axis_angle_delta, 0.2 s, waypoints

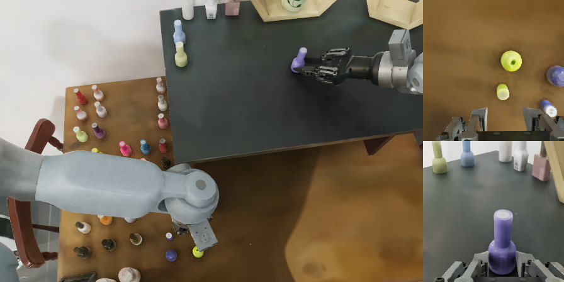R 601 -307 324, 53 70 -47, 80 -60 0, 29. L 285 3 113, 0 0 -100, -31 95 0, 39. Camera 114 -19 995, 42 -6 -91, -14 -99 0

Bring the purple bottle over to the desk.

right position: -0.3 -0.3 1.1; rotation: -0.20 0.21 -0.96 0.3; gripper: 0.0
left position: 0.0 0.0 0.0; rotation: -0.40 -0.77 -0.49 0.1; gripper: 4.0
